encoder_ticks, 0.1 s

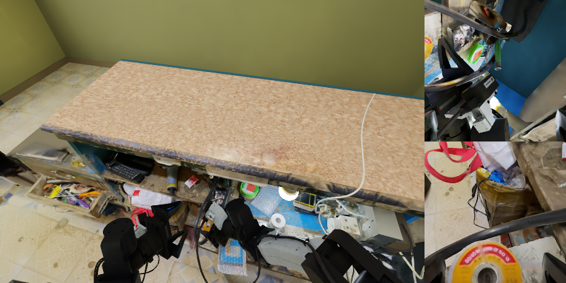R joints 20 104 40 23 -20 -17, 379 -32 23, 56 56 -61, 72 -69 2, 75. L joints -11 81 43 9 40 -97, 360 52 165, 53 -76 -38, 57 -1 82, 92. Camera 128 22 733, 65 -18 -74, -27 -96 0
2276,3234,2508,2314,1824,1852,75,1926,2974,2534,2156,2505,939,92

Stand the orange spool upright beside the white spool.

2281,3263,2512,2322,1826,1865,74,1926,2974,2534,2156,2505,939,92
